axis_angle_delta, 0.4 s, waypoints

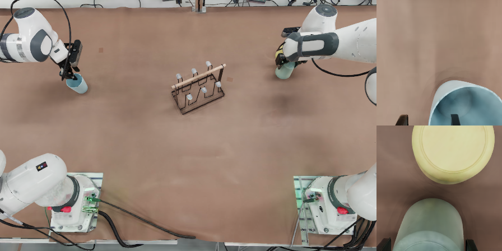R 579 -419 55, 0 0 -100, 9 -100 0, 70. L 537 589 79, -8 -3 -100, -100 0 8, 41. Camera -45 25 1040, 32 3 -95, 0 -100 -3

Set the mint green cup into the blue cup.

right position: 0.3 0.2 0.6; rotation: -0.11 0.99 0.09 0.1; gripper: 2.4
left position: -0.8 -3.9 6.8; rotation: -1.00 0.06 0.02 8.1; gripper: 4.5
